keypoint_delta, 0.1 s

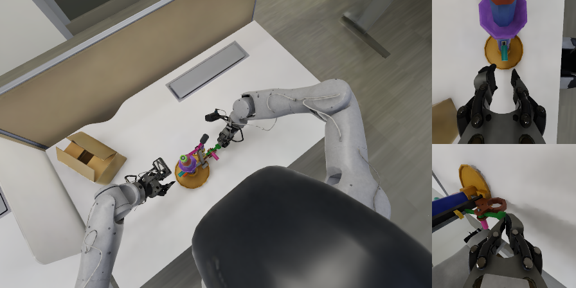R 20 945 294, -43 82 -39, 61 58 54, 0. L -188 849 115, 52 75 40, 62 -1 -78, 29. Camera 1007, 0 95 30, 100 0 0

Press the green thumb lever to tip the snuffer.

R499500499501500500501500500 L500500500500500500500500500
